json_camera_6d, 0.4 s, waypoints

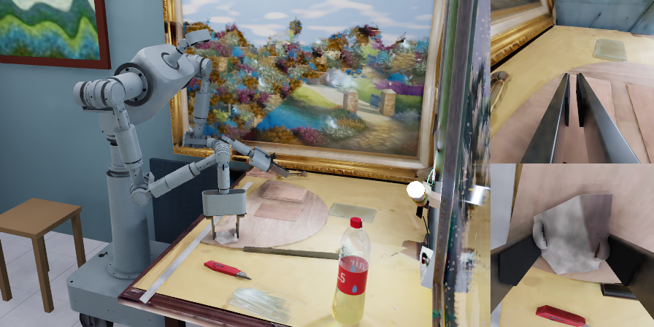R -73 266 1731, 2 94 35, 100 -5 8, 81. L 182 45 2095, 87 49 10, -8 34 -94, 8. Camera 864, 0 -94 -34
{"right": {"position": [-0.073, 0.266, 1.731], "rotation": [-0.091, -0.343, 0.935, 0.996, -0.049, 0.079], "gripper": 0.081}, "left": {"position": [0.182, 0.045, 2.095], "rotation": [0.494, -0.801, -0.338, -0.083, 0.343, -0.936], "gripper": 0.008}}

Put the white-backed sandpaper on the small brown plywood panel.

{"right": {"position": [-0.075, 0.246, 1.723], "rotation": [-0.093, -0.341, 0.935, 0.996, -0.041, 0.084], "gripper": 0.079}, "left": {"position": [0.182, 0.045, 2.095], "rotation": [0.494, -0.801, -0.337, -0.083, 0.343, -0.936], "gripper": 0.008}}
